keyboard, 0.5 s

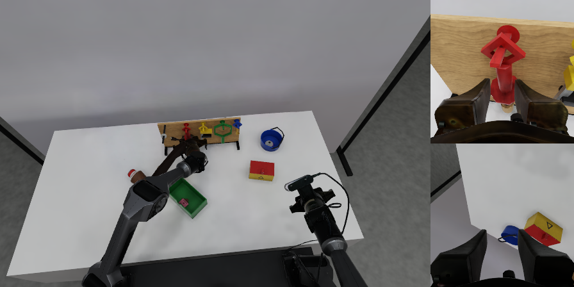R 306 827 336, 22 76 61, -87 44 -23, 39. L -143 912 643, -26 47 84, 96 4 27, 29. Camera 1042, -2 83 56, 100 2 0

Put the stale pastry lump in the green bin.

L> a6 r14 s48 k1 q2 l1 z7
